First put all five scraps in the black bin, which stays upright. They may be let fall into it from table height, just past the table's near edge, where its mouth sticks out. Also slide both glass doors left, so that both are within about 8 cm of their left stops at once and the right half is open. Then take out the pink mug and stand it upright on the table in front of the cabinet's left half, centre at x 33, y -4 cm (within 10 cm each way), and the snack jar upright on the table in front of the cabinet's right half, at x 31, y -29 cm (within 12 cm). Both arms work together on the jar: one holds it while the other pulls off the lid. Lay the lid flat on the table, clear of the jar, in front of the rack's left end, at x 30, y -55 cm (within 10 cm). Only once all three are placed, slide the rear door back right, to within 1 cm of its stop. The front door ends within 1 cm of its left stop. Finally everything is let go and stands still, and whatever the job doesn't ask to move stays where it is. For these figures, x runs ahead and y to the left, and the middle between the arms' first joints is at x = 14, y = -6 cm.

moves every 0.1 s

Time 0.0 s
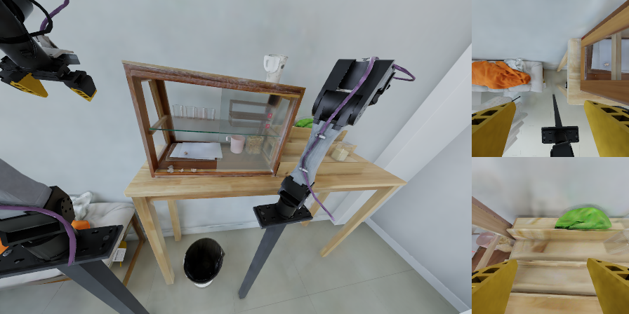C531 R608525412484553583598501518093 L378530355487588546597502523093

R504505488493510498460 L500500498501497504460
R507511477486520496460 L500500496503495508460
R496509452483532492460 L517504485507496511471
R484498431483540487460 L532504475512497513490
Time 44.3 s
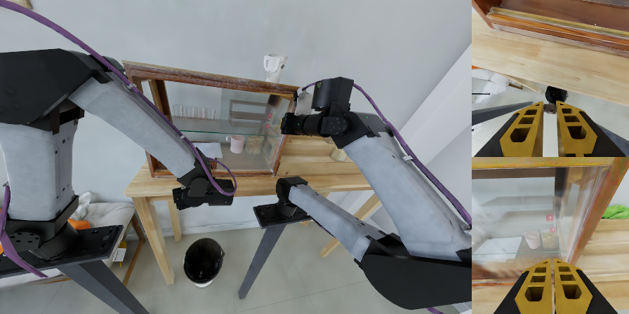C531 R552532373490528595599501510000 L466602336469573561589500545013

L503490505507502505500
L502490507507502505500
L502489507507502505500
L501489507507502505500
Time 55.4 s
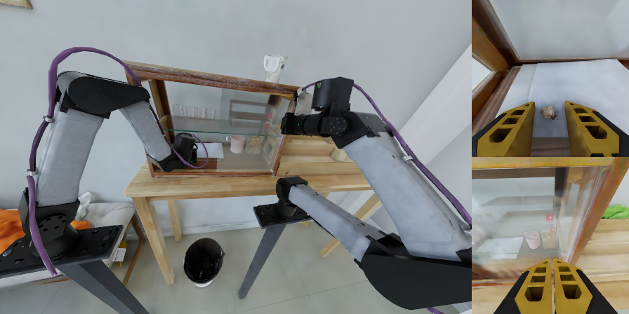C531 R552532373490528595599501510000 L446593403483530594598500518038

hold
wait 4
L500500500500500501495
L500500500500500501495
L500500500500500501492
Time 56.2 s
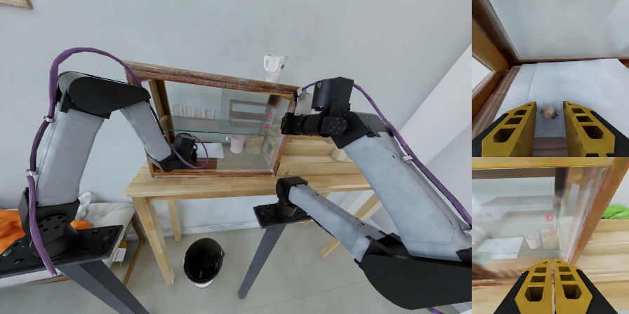C531 R552532373490528595599501510000 L446593403483530594598501518032

L500499500500500500492
L500499500500500500492
L500499500500500500492
L500499500500500500492
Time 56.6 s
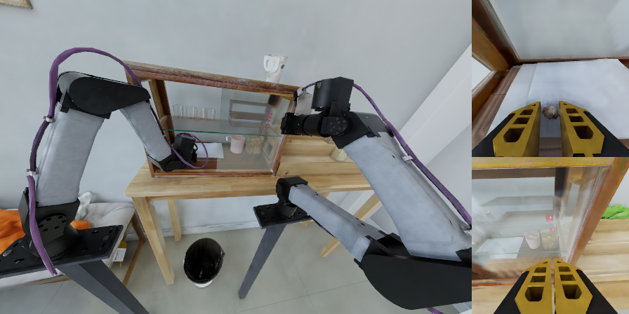C531 R552532373490528595599501510000 L446593403483530594598501518020

L500499500500500500492
L500499500500500500492
L500499500500500500495
L500499500500500500495
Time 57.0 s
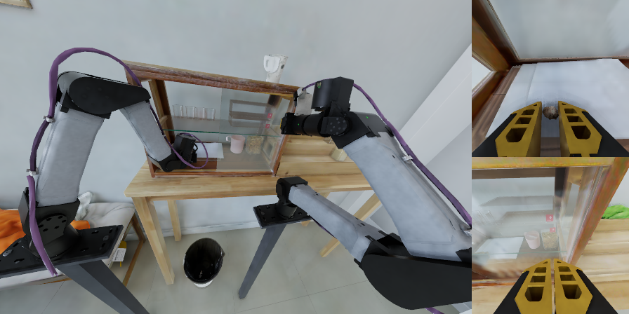C531 R552532373490528595599501510000 L446593403483530594598501518018

L500491500504500500506
L500483501509499499500
L500482497509499500500
L500484492509499501500
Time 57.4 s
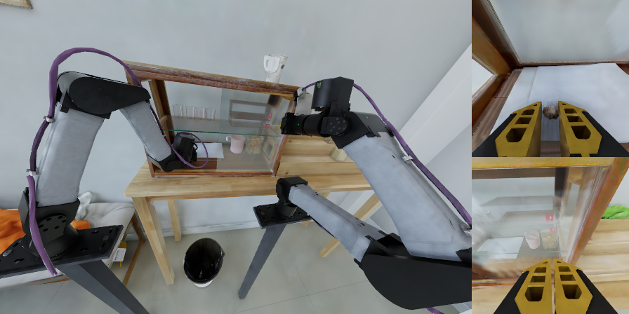C531 R552532373490528595599501510000 L446591404482528594598500519018

L500489484506499502500
L499493477504498502500
L503491463503497500500
L506486452504497498500
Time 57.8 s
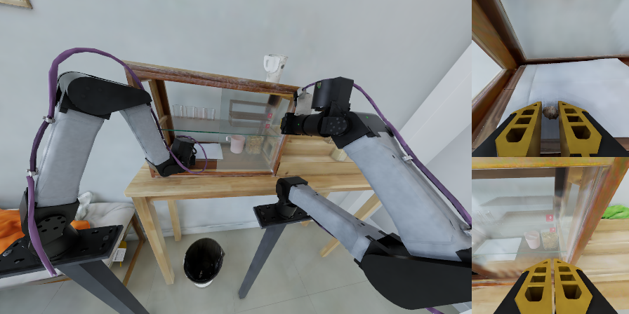C531 R552532373490528595599501510000 L445593397479527594598504521018

L512483441502498495500
L515485436499499494500
L515490440494499494500
L510498444490499495500
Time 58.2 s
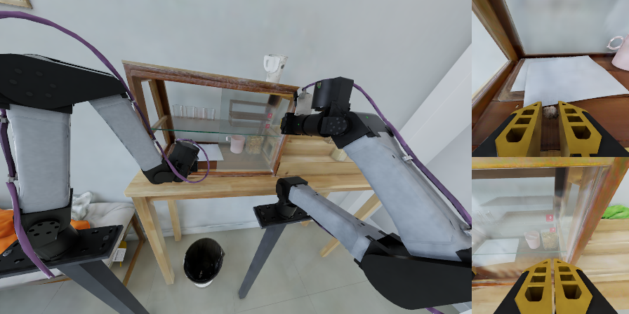C531 R552532373490528595599501510000 L453588379484529594599499517018

L504506448487498497500
L501511448485498498500
L503514446483498498500
L507513446483498497500
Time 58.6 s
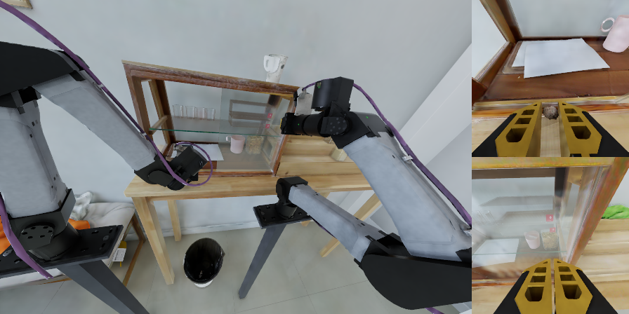C531 R552532373490528595599501510000 L458591364487543589599498515018

L512515443481499497500
L514520438478501498500
L512522441478502500500
L510522446480503502500
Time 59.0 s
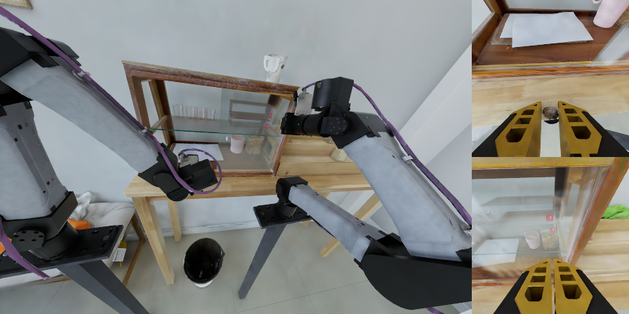C531 R552532373490528595599501510000 L467594348493559581599496512018

L502519460484502504500
L498518471488501505500
L494513482492500505500
L494508488495500504500
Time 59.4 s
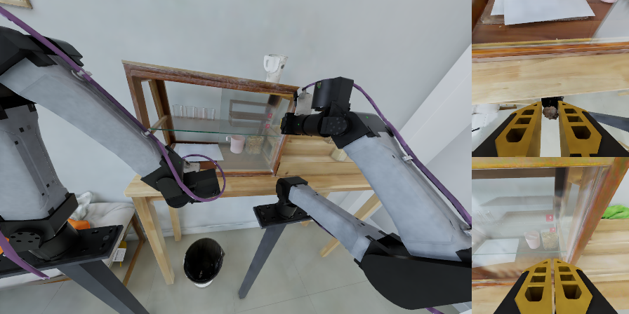C531 R552532373490528595599501510000 L469598342493566575599498511018

L495505491497501503500
L496504492498501503500
L496503492498501503500
L496503492498501503500
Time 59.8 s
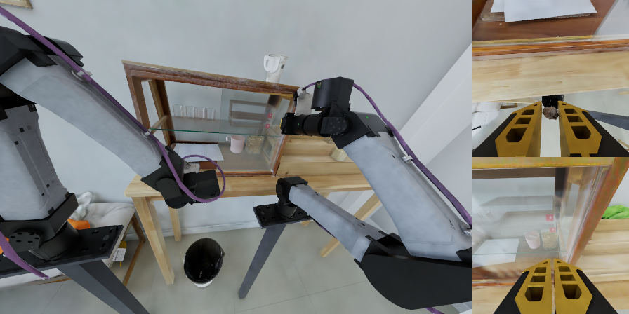C531 R552532373490528595599501510000 L468598340493567574599499511018

L496503494499501503500
L496502497
L497501499
L498501499
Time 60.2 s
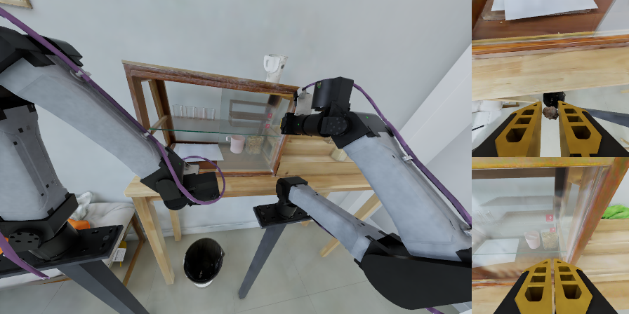C531 R552532373490528595599501510000 L468599339492568573599500510018

L498501499
hold
hold
hold
L506495511503502498540
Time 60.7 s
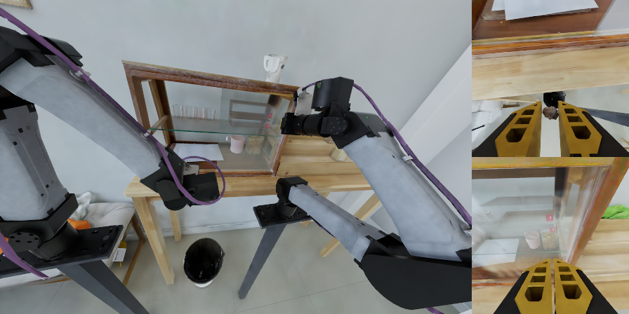C531 R552532373490528595599501510000 L468599339492568573599501510027

L513489522507504496540
L511480545511503496540
L506472564515501496518
L494469578517497498509
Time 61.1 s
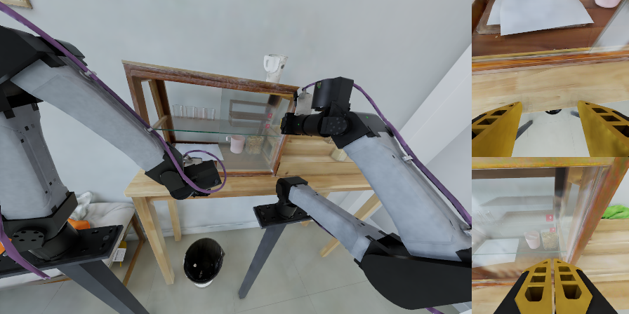C531 R552532373490528595599501510000 L468596351493564576599499510075

L489467581518496499500
L486474573516496501500
L485482566514497502500
L491490552511498502500
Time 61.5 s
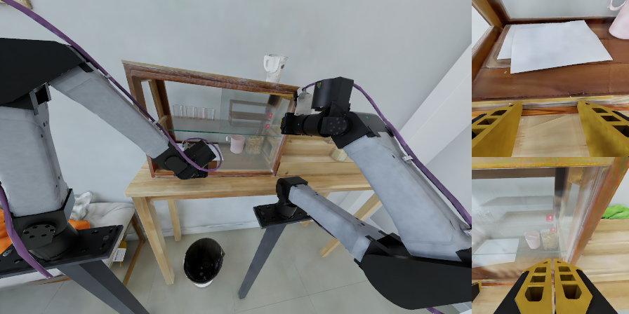C531 R552532373490528595599501510000 L461594370486557581599501517075

L496491542510499500500
L502492533509500498500
L505493529508500497500
L505496524506500497500
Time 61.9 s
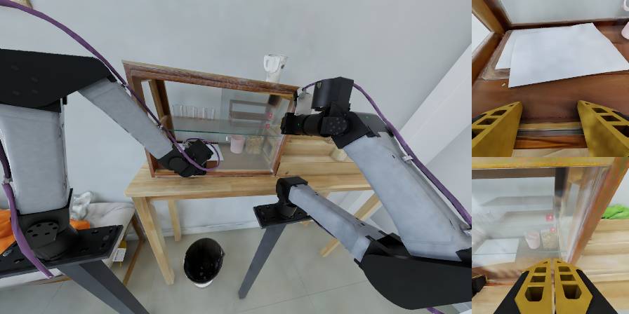C531 R552532373490528595599501510000 L458596376483554582598503518075

L503500519504500498500
L502499514503500499500
L502498511
L502498509
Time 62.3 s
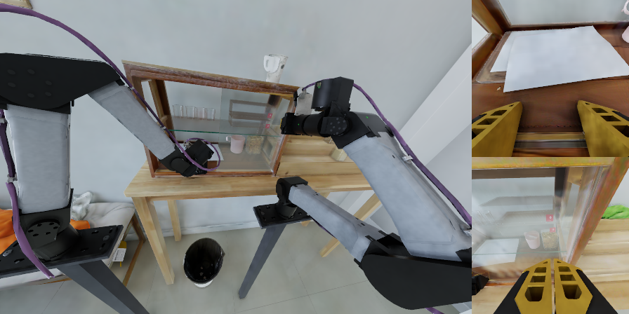C531 R552532373490528595599501510000 L459596379483553583598502519075

L502498509
L502498509
L501497507
L501497505
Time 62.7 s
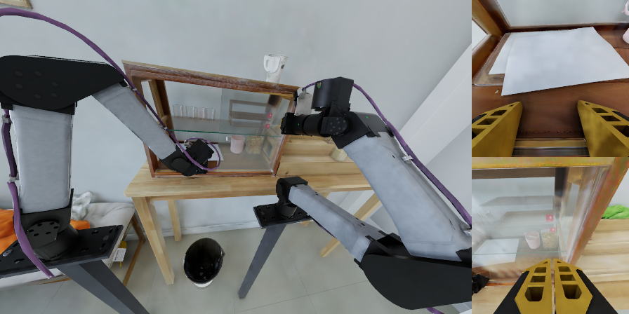C531 R552532373490528595599501510000 L459596380483552584598502519075

L502497503
L502497502
L502498501
L502498501
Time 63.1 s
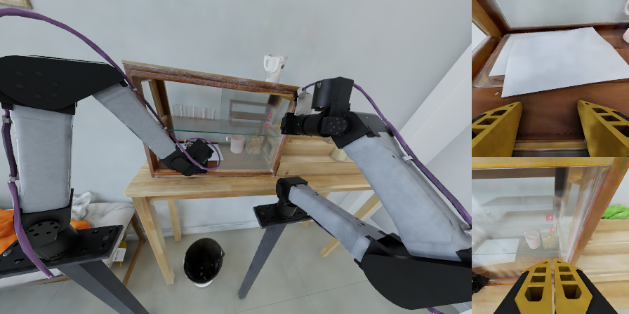C531 R552532373490528595599501510000 L459596381483552584598503518075

L502498501
L502498501
L502498501
L501498501
L501498501
L501498501
L501498501
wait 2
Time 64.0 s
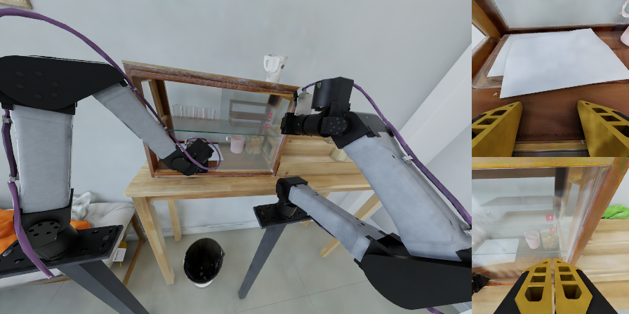C531 R552532373490528595599501510000 L459596381484552584598502518075

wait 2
L500499503
L500499505501501499500
L499499510
L498501513
L498502514
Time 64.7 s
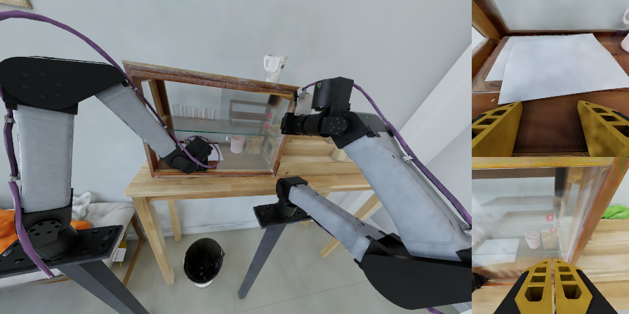C531 R552532373490528595599501510000 L459595384484551585598499519075

L499502515501502502500
L500501515
L500500515
L499500515
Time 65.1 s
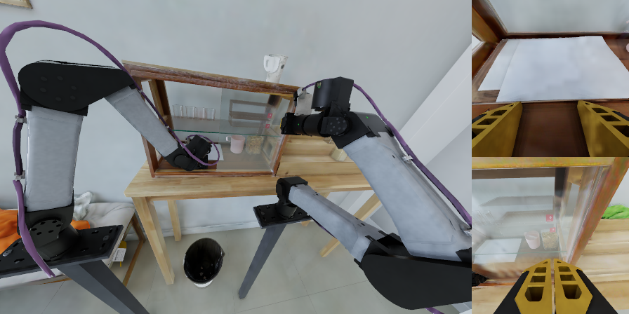C531 R552532373490528595599501510000 L458596389483550585598500519075

L499499515501502501500
L499501512
L500502510
L500504507
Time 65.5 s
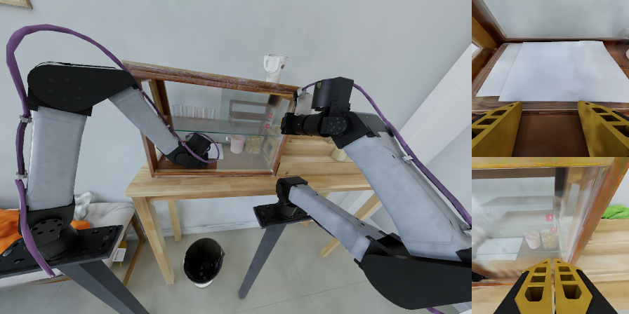C531 R552532373490528595599501510000 L457595393484548586598499519075

L499505504
L500505500
L500505499
L500505499
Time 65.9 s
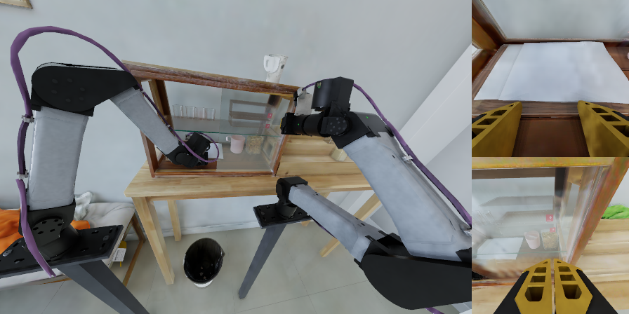C531 R552532373490528595599501510000 L457595394484548586598499519075

L501505499
L500505499
L500505499
L500505498
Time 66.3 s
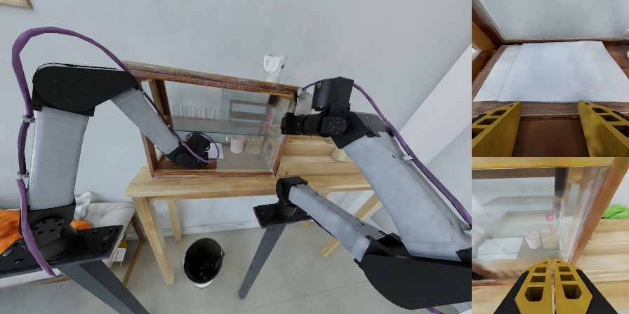C531 R552532373490528595599501510000 L457595394484548586598500518075

L500505498
L499504498
L499504498
L499504498
L499504498
L499504498
L499504498
L500494500504498500500
L501485502509498499500
L500486496509498501500
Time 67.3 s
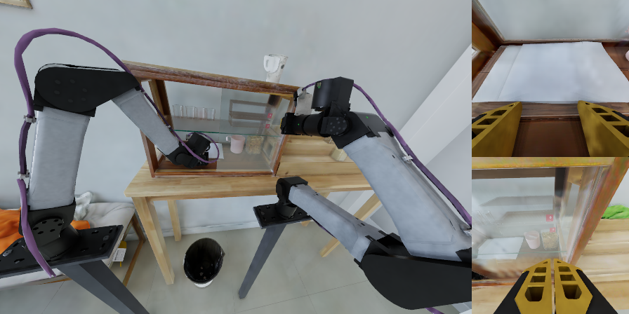C531 R552532373490528595599501510000 L458595394485547587598499518075

L498488489509498503500
L495486481508497503500
L495483473507496502500
L497479454503500501500
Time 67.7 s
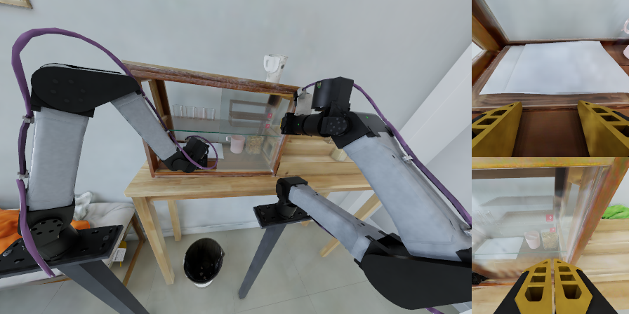C531 R552532373490528595599501510000 L457596389484544588599501517075

L498472439500502499500
R508493503500506500500 L495463428495510500500
R516486505500512500500 L490461423490515502500
R509470510501510500500 L480462427484520504500
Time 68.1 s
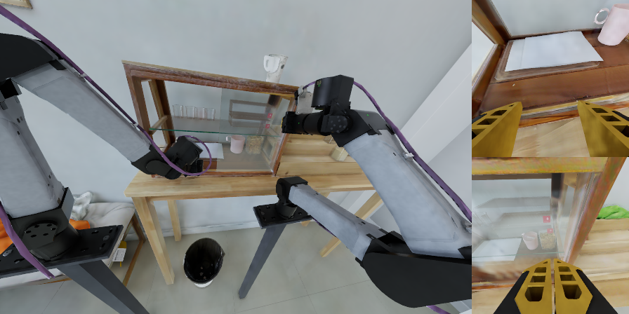C531 R553530373494528596600500506000 L457587367498551586600502502075

R500458513501506500500 L476467431480525507500
R492462515501502501500 L466469434478529509500
R491472516501501501500 L458473433478532511500
R496486515 L449472436484529510500
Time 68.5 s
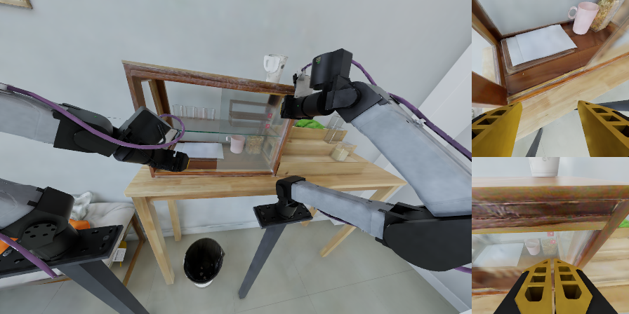C531 R549520378493529595600499508000 L449572350520563575597498475075

R500490515502503502500 L442470442489524508500
R501490514503503502500 L448471451496518506500
R500491514503502502500 L457469458500513503500
R498493512 L471477468502510502500
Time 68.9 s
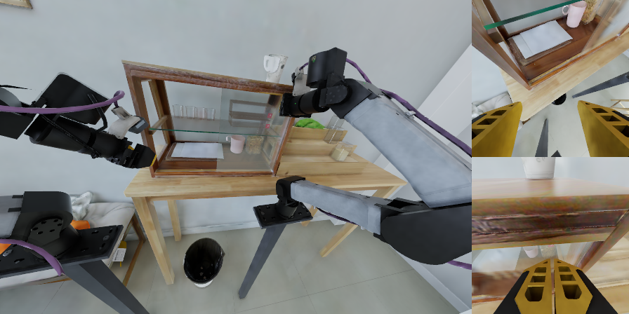C531 R550520381496529596600500504000 L433562338530566569593497463075

R499495510502500501500 L479481478503506502500
R498495510 L488487486503504501500
R498495510 L493487491505503500500
R498495510 L496485495506502499500
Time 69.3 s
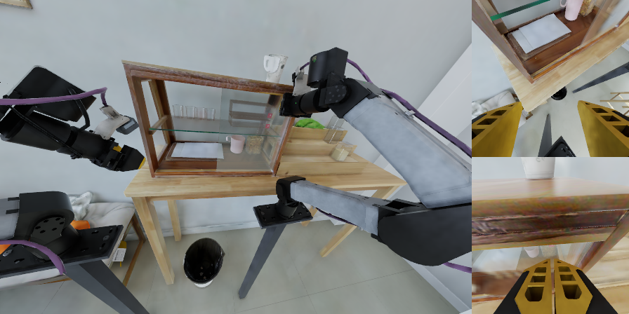C531 R550520381495529595600501505000 L430562334530568566591499460075

R498495510 L496484498507501498500
R499495510 L497483499507500498500
R499495510 L497483499507500498500
R499495510 L497485499506500498500
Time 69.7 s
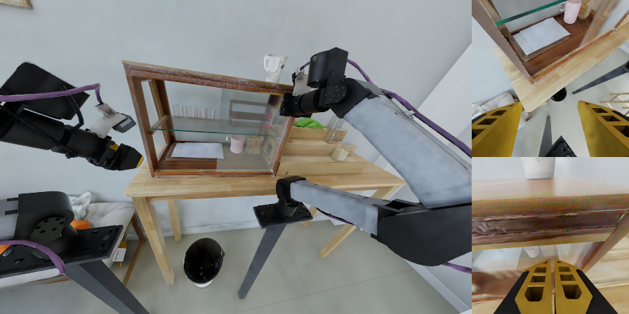C531 R550520381495529595600501505000 L430560334532566568591499459075

R498495510 L498490500504500499500
R498495510 L498496501
R498495510 L498499501
R498495510 L498499501
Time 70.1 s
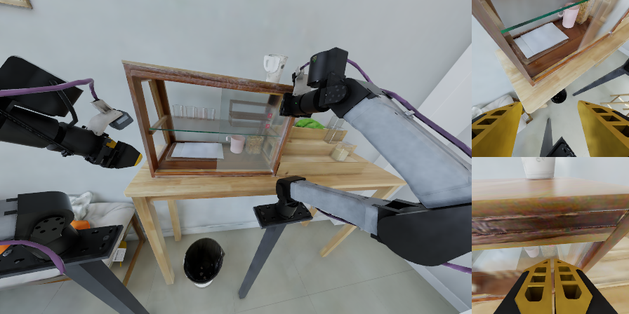C531 R550520381495529595600501505000 L430558334533564569591499458075

R498495510
R498495510
R494495512502499500500
R490494514503497500500
R481494512503496500500
R474493512503495500500
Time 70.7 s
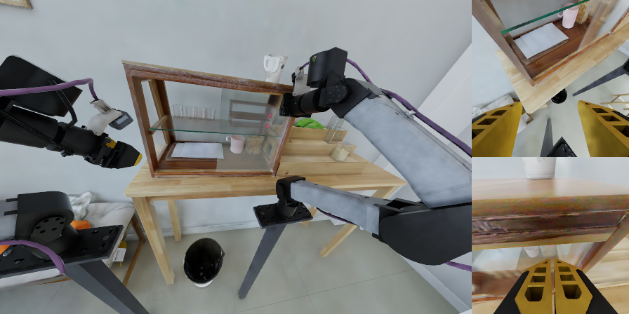C531 R550520381495529595600500505000 L430558334533564569591499458075

R462494509503490501500
R456495508502488502500
R470498505501495501500
R485501502500502500500
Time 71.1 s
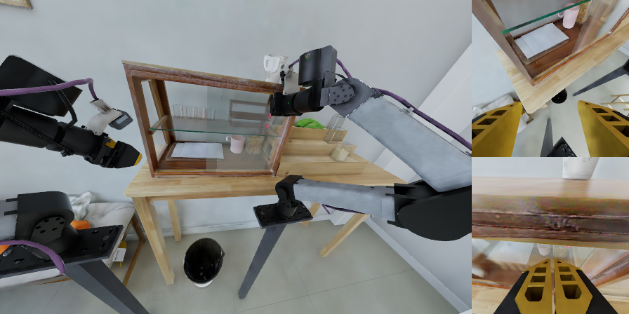C531 R538520379480529593598498522000 L429558334532564570591499458075

R495500496500505501500
R500498490501504501500
R506497488500503501500
R514497490500504500500
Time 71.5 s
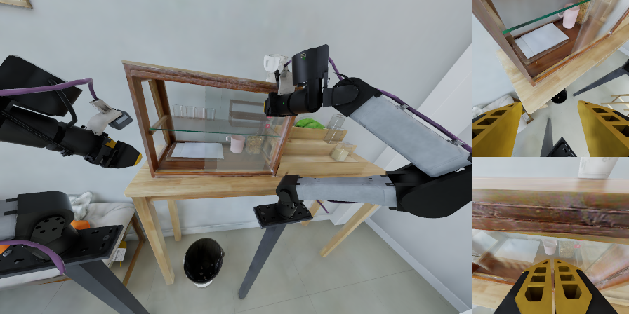C531 R533520376475529593596499526000 L429558334532564570591499458075

R532495497500511501500
R545495503501516501500
R550495507501519502500
R544495506501517501500
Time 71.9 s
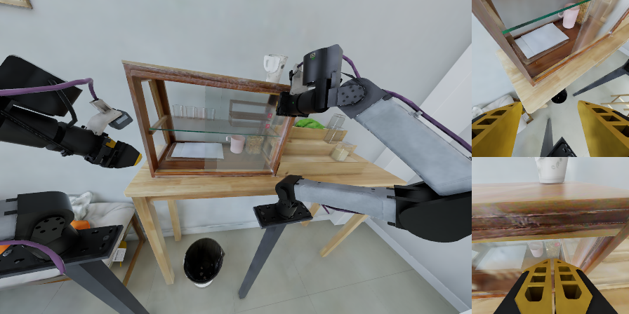C531 R546518378492527596600501508000 L429558334532564570591499458075

R525496507501509500500
R513496510501504500500
R503495512502500500500
R496496515501498500500
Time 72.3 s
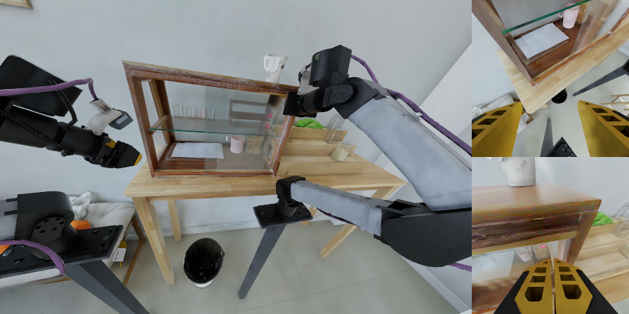C531 R555518380506527596600502493000 L429558334532564570591499458075

R492499516500497499500
R492502517
R496502514
R498502511500500499500
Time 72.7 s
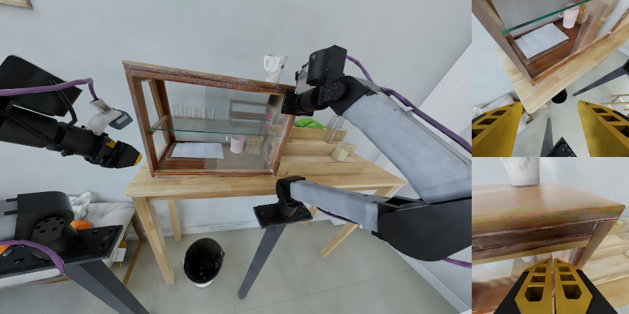C531 R554518382504528596600501495000 L429558334532564570591499458075

R491501512501496499500
R484501512501491499500
R480501512501490499500
R476501511501489500500
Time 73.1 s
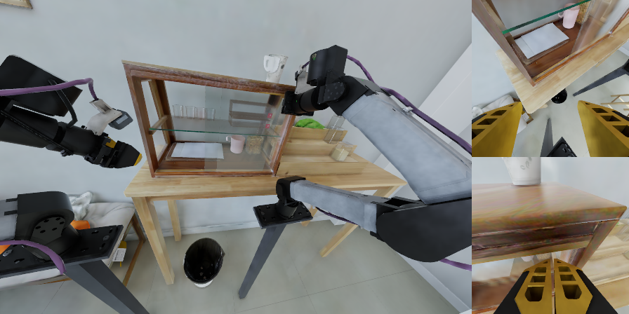C531 R554518382504528596600500496000 L429558334532564570591499458075

R471501511501487500500
R467501510501486501500
R465500510501486501500
R464500510501488501500
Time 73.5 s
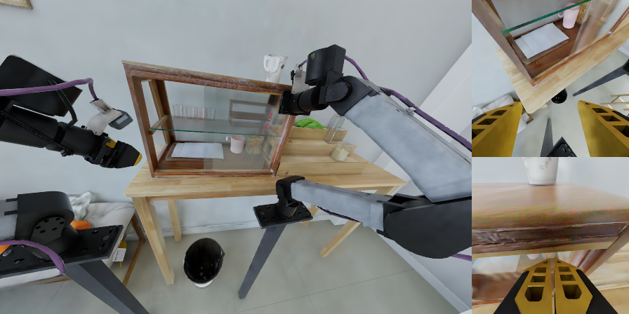C531 R548518382495528596600499506000 L429558334532564570591499458075

R457499509502487502500
R450498508502486503500
R441497506502484504500
R436497506501484504500
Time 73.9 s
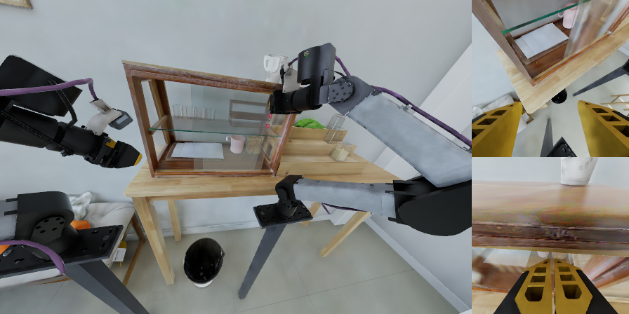C531 R536518380480528594598498522000 L429558334532564570591499458075

R433497505501484505500
R432496504501485505500
R434496504501487505500
R435497504501488504500
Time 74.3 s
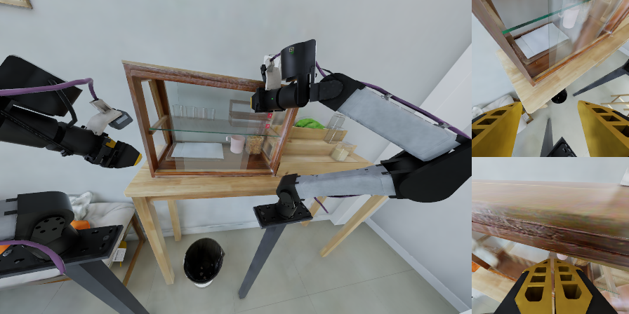C531 R517518377458528586590499544000 L429558334532564570591499458075

R443498505501491503500
R451499506500494503500
R461499508501497502500
R469500509501500502500
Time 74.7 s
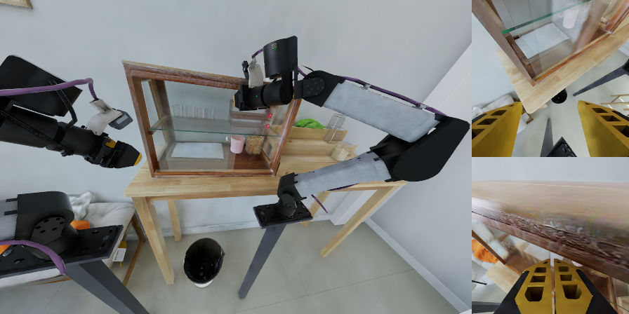C531 R503518374446528579583500556000 L429558334532564570591499458075

R477501510501502501500
R483502511501504500500
R495502506500508500500
R505503501500512501500
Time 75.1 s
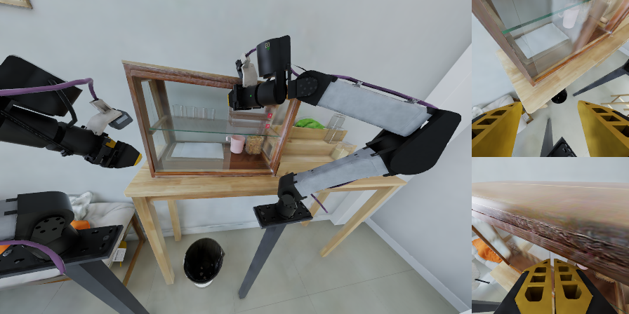C531 R499518374444528578581501558000 L429558334532564570591499458075

R515515494497514503500
R525528487494514504500
R537553489491517501500
R548567494491520500500
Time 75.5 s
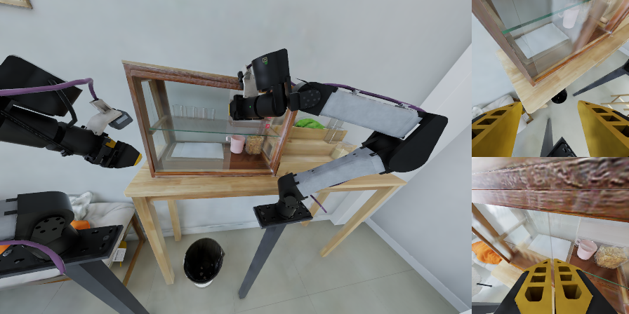C531 R501525369449530581586506551000 L429558334532564570591499458075

R554574502493524498500
R554577506495525497500
R553574508498525496500
R552571509500524495500
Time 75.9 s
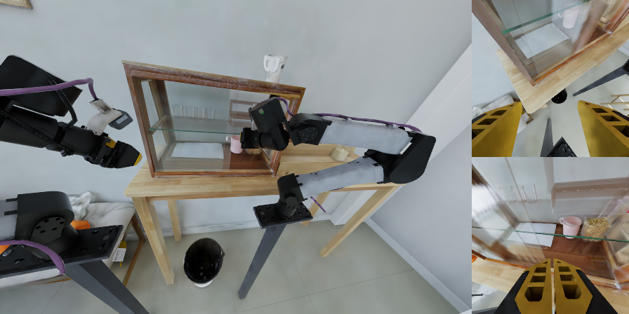C531 R517551369468537587595508531000 L429558334532564570591499458075

R547560508501521494500
R541551507502518493500
R532534505503513494500
R527524504503510494500
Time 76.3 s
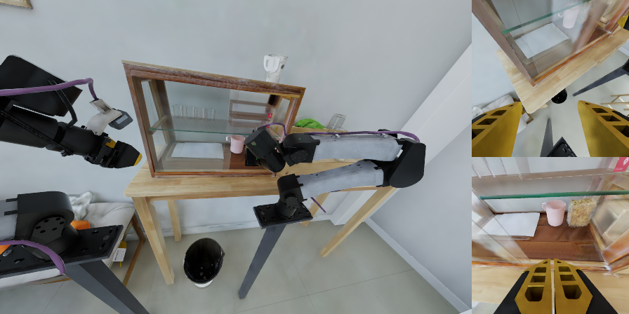C531 R525567370481539590598504519000 L429558334532564570591499458075

R520513503503507495500
R516507503503506495500
R514505503503505495500
R514504502503504495500
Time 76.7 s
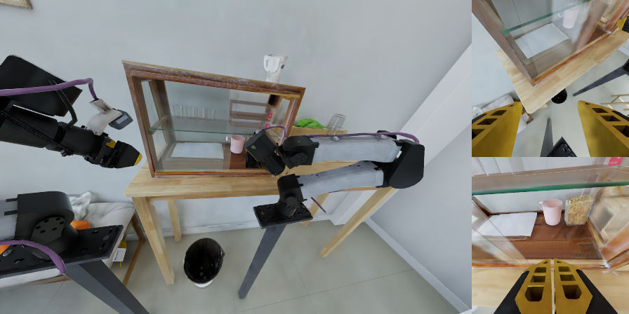C531 R527569370483539591599505516000 L429558334532564570591499458075

R514505502503504494500
R513505502503504494500
R511504502502503494500
R507502501501502496500
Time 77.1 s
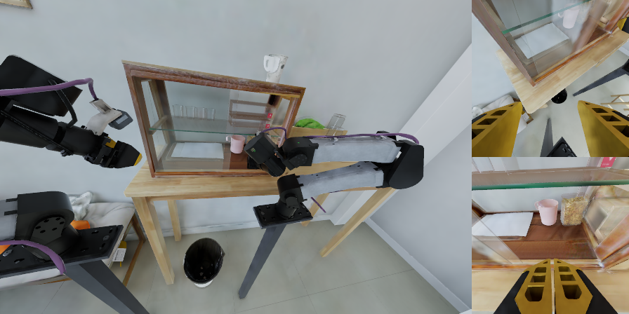C531 R529569370487537592599501513000 L429558334532564570591499458075

R504501500
R502501500
hold
hold
